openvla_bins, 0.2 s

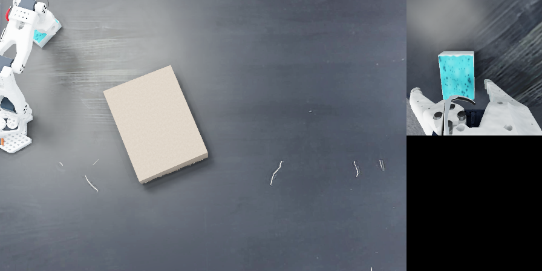R -362 -251 1443, 2 15 99, 76 63 -11, 74. Camera 1422, 2 -21 -98

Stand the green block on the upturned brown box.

129 127 145 124 127 128 164
